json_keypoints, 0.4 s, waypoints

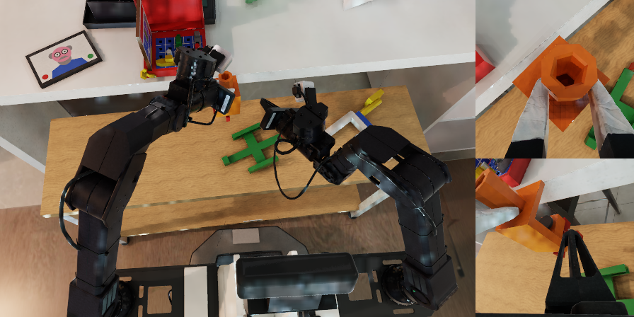R 438 -37 5, 82 52 -26, 30 -76 -57, 0. L 474 56 26, 62 -47 -63, -62 -79 -2, 32. Camera 6 55 705, 38 -3 -93, -6 -100 0
{"right": {"points": [339.5, -99.3, 35.9, 434.5, -29.7, 10.7, 440.5, -44.9, -0.8]}, "left": {"points": [399.5, 112.6, 102.2, 457.6, 35.9, 25.9, 489.7, 76.8, 26.9]}}

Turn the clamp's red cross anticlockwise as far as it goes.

{"right": {"points": [320.8, -90.1, 11.1, 421.1, -29.6, -16.9, 427.3, -46.9, -24.8]}, "left": {"points": [409.6, 92.2, 101.7, 471.5, 22.3, 25.7, 485.0, 37.0, 25.8]}}
